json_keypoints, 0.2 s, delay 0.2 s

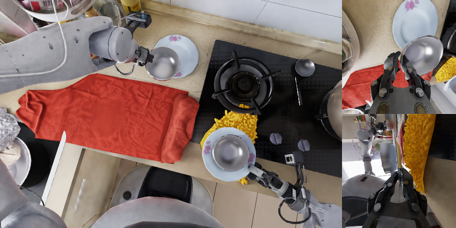R 236 -226 70, 34 93 -15, -5 -14 -99, 3. L 508 191 96, 29 -22 -93, -8 -98 20, 5. Camera 230 40 807, 16 4 -99, 24 -97 0
{"right": {"points": [195.0, -337.1, 87.0, 237.0, -224.2, 80.9, 235.9, -227.4, 58.2]}, "left": {"points": [473.2, 217.6, 207.4, 507.3, 179.0, 98.3, 509.4, 203.3, 93.2]}}

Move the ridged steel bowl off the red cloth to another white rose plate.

{"right": {"points": [188.2, -361.4, 87.3, 230.3, -248.8, 80.1, 229.2, -251.4, 60.3]}, "left": {"points": [494.9, 205.8, 205.6, 530.6, 170.5, 96.1, 531.4, 190.0, 91.9]}}
